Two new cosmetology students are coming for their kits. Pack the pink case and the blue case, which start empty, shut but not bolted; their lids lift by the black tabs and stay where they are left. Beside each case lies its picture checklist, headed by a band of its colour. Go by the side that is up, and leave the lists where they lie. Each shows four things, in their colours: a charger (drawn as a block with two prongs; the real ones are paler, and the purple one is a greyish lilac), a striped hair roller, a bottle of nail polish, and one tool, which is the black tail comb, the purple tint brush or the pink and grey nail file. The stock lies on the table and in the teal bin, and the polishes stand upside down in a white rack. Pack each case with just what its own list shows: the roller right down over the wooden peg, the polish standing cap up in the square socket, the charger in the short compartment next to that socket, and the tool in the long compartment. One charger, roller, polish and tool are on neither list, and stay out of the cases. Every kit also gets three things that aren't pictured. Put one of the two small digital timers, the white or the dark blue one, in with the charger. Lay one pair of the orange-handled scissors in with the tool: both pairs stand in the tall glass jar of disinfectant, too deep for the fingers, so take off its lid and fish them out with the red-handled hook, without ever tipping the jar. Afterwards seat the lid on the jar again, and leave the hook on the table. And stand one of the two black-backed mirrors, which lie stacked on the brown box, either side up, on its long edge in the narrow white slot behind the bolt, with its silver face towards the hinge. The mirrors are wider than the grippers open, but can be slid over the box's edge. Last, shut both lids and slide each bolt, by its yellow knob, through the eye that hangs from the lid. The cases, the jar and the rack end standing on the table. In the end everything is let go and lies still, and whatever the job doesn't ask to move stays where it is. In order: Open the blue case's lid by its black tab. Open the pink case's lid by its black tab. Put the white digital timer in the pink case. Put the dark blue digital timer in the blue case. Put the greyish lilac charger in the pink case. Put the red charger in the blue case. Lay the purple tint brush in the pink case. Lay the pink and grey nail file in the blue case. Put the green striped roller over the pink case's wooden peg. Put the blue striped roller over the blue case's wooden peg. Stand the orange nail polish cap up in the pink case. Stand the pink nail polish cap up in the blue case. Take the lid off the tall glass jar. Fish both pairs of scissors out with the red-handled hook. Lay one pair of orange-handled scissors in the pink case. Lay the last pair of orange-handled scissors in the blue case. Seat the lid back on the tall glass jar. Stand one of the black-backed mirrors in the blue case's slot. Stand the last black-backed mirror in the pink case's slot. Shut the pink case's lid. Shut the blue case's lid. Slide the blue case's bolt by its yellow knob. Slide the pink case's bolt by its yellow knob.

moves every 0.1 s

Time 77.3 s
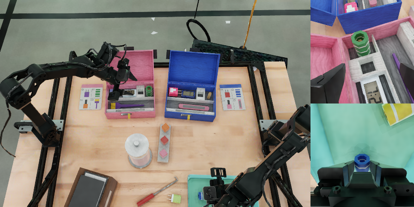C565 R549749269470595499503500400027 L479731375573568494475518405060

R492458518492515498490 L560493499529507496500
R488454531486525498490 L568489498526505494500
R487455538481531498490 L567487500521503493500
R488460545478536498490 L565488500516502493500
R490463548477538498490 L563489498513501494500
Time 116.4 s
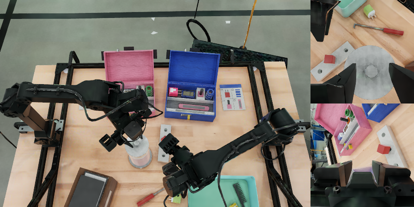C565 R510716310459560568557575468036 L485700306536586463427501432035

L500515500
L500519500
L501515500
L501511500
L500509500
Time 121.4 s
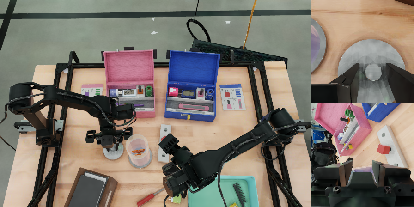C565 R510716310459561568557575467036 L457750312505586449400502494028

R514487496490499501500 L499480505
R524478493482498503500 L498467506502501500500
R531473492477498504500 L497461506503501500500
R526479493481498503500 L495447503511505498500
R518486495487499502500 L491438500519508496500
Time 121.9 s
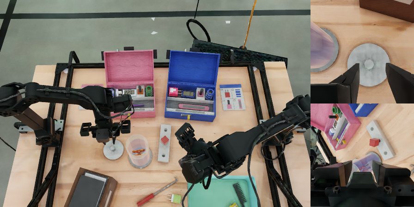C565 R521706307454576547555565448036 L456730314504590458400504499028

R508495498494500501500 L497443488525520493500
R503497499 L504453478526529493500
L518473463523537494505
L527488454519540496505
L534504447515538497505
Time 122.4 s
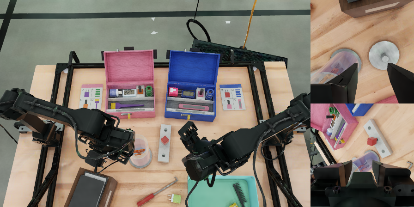C565 R523705307454577544555563446036 L462715296500600494416504555032

L535511446512534497500
L537520449509526497500
L539524451507521496500
L541531457506515495500
L543537462505511495500
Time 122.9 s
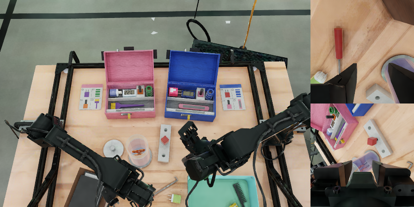C565 R523705307454577544555563445036 L481728272506600506444498583034

L540542471503506495500
L536546477501504495500
L524537487500502497500
L512528494
L504512499
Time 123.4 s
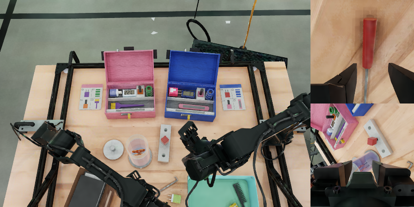C565 R523705307454577544555563445036 L493746265511599508448499585034

L501505500
hold
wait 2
L501507499501502499500
L502514498501504499500
L502516499500503500500
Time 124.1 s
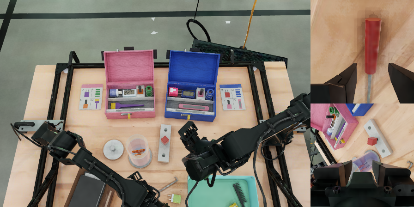C565 R523705307454577544555563445036 L493750264513599508451499587034

L501515500
L501511501
L501508500
L500504500500500500473
L500502500500500500473
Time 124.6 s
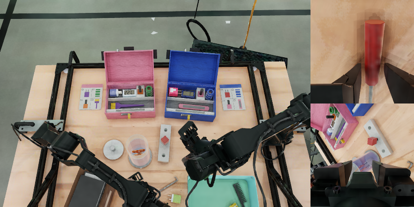C565 R523705307454577544555563445036 L494754265512599508451499587020

L500500500500500500483
L501499500500500500492
L501499500500500500492
L501500500500500499492
hold
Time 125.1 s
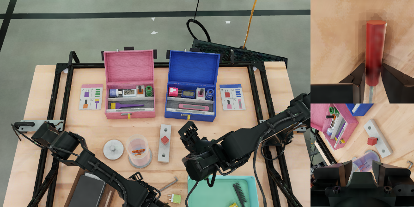C565 R523705307454577544555563445036 L494754265512599508451499587016

hold
hold
hold
L499491500
L499482500
L503463502497493496490
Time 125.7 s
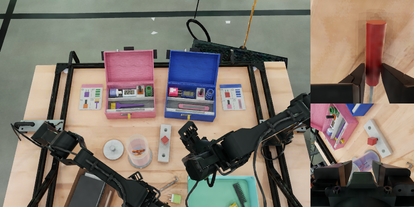C565 R523705307454577544555563445036 L494749265513599508450500587016

L506451506495486492490
L511441512490475486490
L513439516487468482490
L513440520482462480490
L511441523479460479490
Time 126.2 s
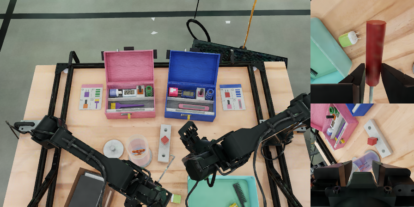C565 R523705307454577544555563445036 L500720272538593501419532549016

L508443525475460478490
L505444528473461478490
L501447529471463479490
L498449530469464479490
L493452530467466479490
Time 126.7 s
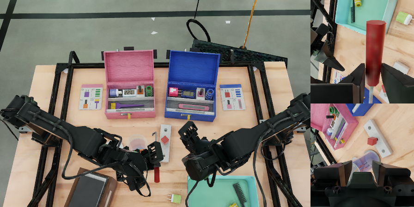C565 R523705307454577544555563445036 L502693287571571499432567471016

L491455532465467479490
L487459533464470479490
L484462533463472478490
L480467533461475477490
L478472533460477477490
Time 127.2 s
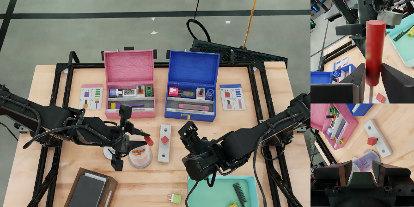C565 R523705307454577544555563445036 L494673304592539506487543411016

L477485531461480478490
L477496530463482479490
L485510518477490486490
L493515508490495493490
L499511502
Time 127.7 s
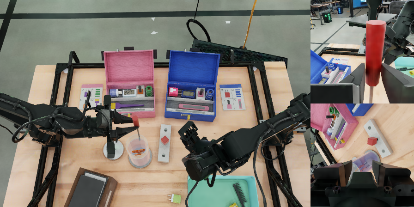C565 R523705307454577544555563445036 L486674313597519514514503401016

L500503501
hold
hold
hold
L500509499499502500490
L500518498499503500490
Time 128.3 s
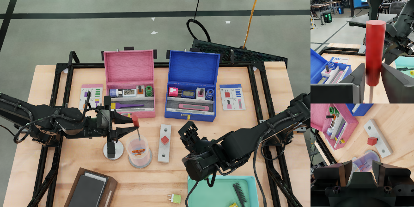C565 R523705307454577544555563445036 L486677314597519514513502401016

L501530498
L501536500
L501538501
L501535500
L501527499
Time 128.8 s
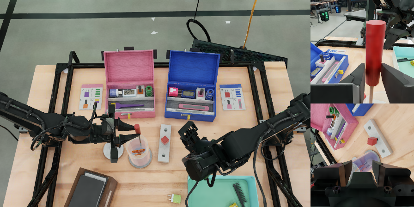C565 R523705307454577544555563445036 L486694314597519512512501401016

L501520500
L501512498
L501508496
L501504494
L501502493
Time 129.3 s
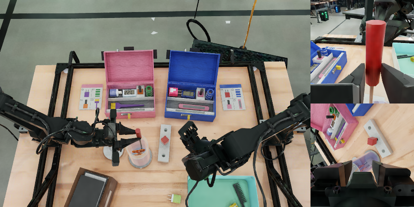C565 R523705307454577544555563445036 L486698312597519512512502401016

L501500492
L501500492
L501500495
hold
hold
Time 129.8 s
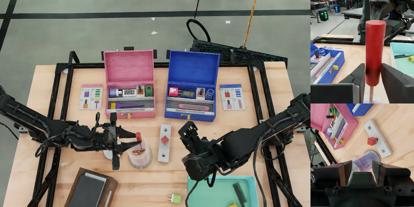C565 R523705307454577544555563445036 L486698309597519512512502401016

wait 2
L500497501
L500494500
L500491501
L499489500
L499488500
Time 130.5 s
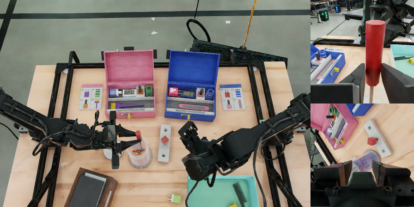C565 R523705307454577544555563445036 L486695309597519512512502401016

L499485500
L500482500
L499480500
L497475501
L496471500
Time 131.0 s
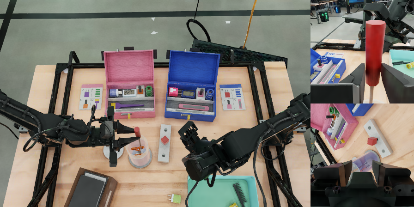C565 R523705307454577544555563445036 L486685309597519512512502401016

L494466500
L493463500
L492462500
L493461500
L495461500
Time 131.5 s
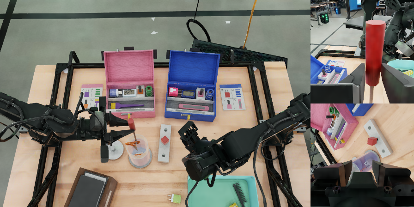C565 R523705307454577544555563445036 L483666309597519512512502401016

L497461500
L499462501
L499461501
R495498503498509505500 L500464502500499500490
R489495506495518509500 L501466504500498500490
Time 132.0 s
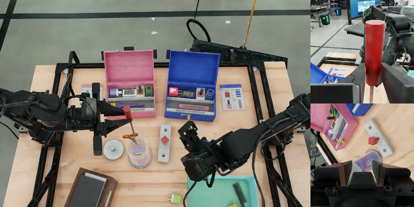C565 R521704308454576546548564440036 L483647309597519513513502401016

R481491510491531518500 L509485512499493501490
R476488513489540525500 L515500520499488501490
R475487514488543531500 L517512523500486501490
R475488515489542533500 L516514523500487500490
R475489514489540535500 L514516524500488500490
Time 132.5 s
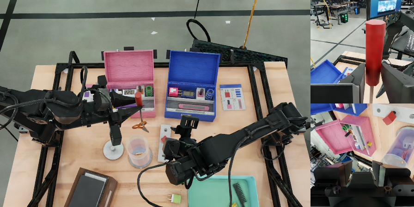C565 R510699314457564563469555423036 L490648319593520531532502405016

R476490514490538537500 L514518524500487500490
R475497520491531534500 L511517525500487500490
R474504526493526530500 L510517525499487500490
R480508523496514517500 L508515523500489500490
R488508516499506506500 L506514520500490500490
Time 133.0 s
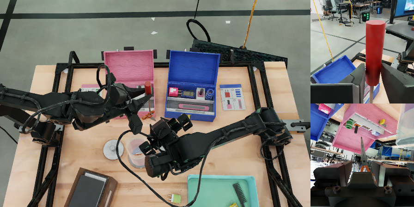C565 R499700324460553575420520443036 L495656331584519550551501414016

R495505507 L503507510500495500490
R499501502 L501502504
hold
hold
hold
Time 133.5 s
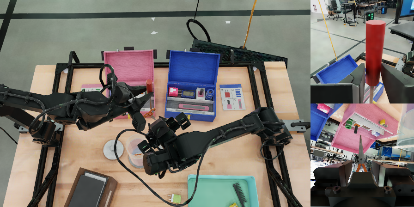C565 R499701325460553575420521443036 L495658333583520553553502415016

hold
hold
hold
hold
hold
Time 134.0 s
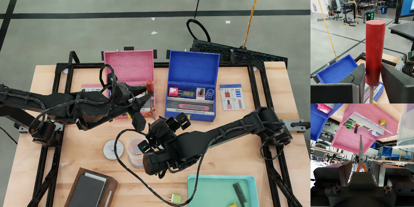C565 R499701325460553575420521443036 L495658333583520553553502415016

hold
hold
hold
hold
hold
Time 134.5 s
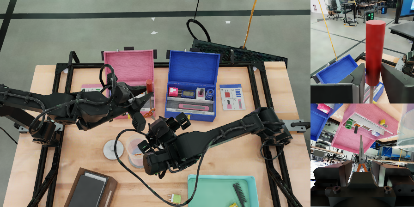C565 R499701325460553575420521443036 L495658333583520553553502415016

hold
hold
hold
hold
hold
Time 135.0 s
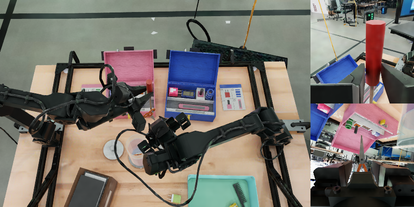C565 R499701325460553575420521443036 L495658333583520553553502415016

hold
hold
hold
hold
hold
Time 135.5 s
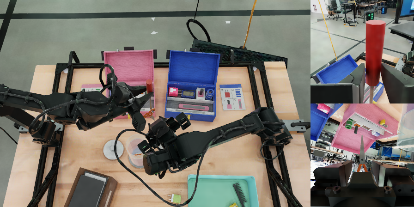C565 R499701325460553575420521443036 L495658333583520553553502415016

hold
hold
hold
hold
hold
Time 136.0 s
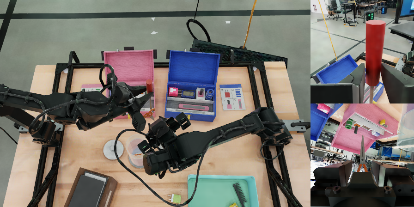C565 R499701325460553575420521443036 L495658333583520553553502415016

hold
hold
hold
hold
R496502504500498502500
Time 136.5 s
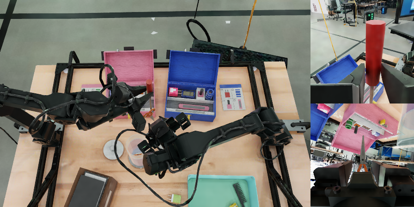C565 R499701325460552575420520443036 L495658333583520553553502415016

R493503508501497504500
R492506511501498502500
R493507512
R494506510
R495505507
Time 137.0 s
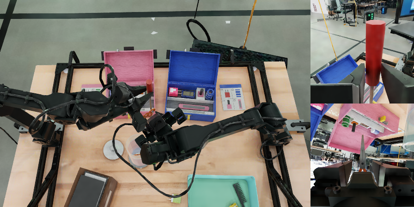C565 R495703331457551575421519442036 L495658333583520553553502415016

R498503503500500500464
R500502501500499500464
R500502500500499499477
R500501500500500499490
R500500500500500500490
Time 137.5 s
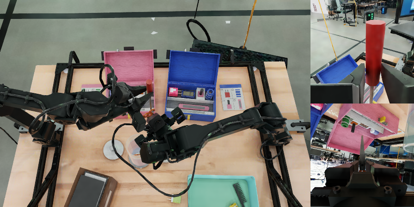C565 R495704331457551574421519441011 L495658333583520553553502415016

R500501500499500500490
hold
hold
hold
hold
L500504500
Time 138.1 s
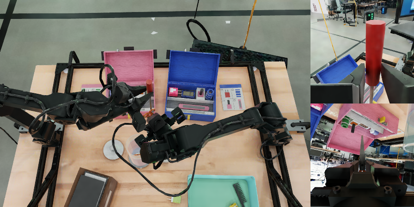C565 R495704331457551574421519441011 L495658333583520553553502415016

L500507500
L497507505
L493503511
L492500512
L493501511
